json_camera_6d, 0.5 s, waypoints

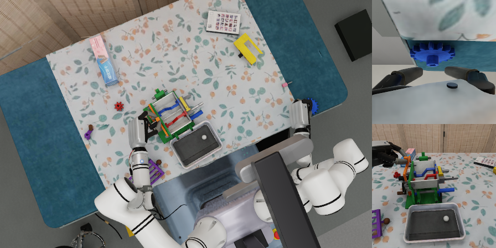R 510 -69 1362, 68 -28 68, -45 -89 9, 31, tips -11 70 130, -10 125 137, -17 87 82, -34 86 77, -53 91 74. L -104 -17 1212, 76 -43 49, -53 -84 9, 13, tips -5 76 132, -3 114 138, 7 85 85, 25 87 81, 44 93 78. Camera 1385, 0 -11 -99
{"right": {"position": [0.510, -0.069, 1.362], "rotation": [-0.574, 0.372, 0.730, -0.454, -0.886, 0.095], "gripper": 0.031, "thumb": [-0.011, 0.070, 0.130], "index": [-0.010, 0.125, 0.137], "middle": [-0.017, 0.087, 0.082], "ring": [-0.034, 0.086, 0.077], "little": [-0.053, 0.091, 0.074]}, "left": {"position": [-0.104, -0.017, 1.212], "rotation": [-0.372, 0.323, 0.870, -0.532, -0.842, 0.086], "gripper": 0.013, "thumb": [-0.005, 0.076, 0.132], "index": [-0.003, 0.114, 0.138], "middle": [0.007, 0.085, 0.085], "ring": [0.025, 0.087, 0.081], "little": [0.044, 0.093, 0.078]}}

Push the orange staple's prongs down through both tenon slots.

{"right": {"position": [0.510, -0.069, 1.362], "rotation": [-0.574, 0.371, 0.730, -0.455, -0.886, 0.094], "gripper": 0.038, "thumb": [-0.011, 0.071, 0.130], "index": [-0.010, 0.124, 0.137], "middle": [-0.017, 0.087, 0.082], "ring": [-0.034, 0.086, 0.077], "little": [-0.053, 0.091, 0.074]}, "left": {"position": [-0.103, -0.015, 1.220], "rotation": [-0.372, 0.295, 0.880, -0.544, -0.837, 0.051], "gripper": 0.000, "thumb": [-0.005, 0.076, 0.132], "index": [-0.003, 0.114, 0.138], "middle": [0.007, 0.085, 0.085], "ring": [0.025, 0.087, 0.081], "little": [0.044, 0.093, 0.078]}}
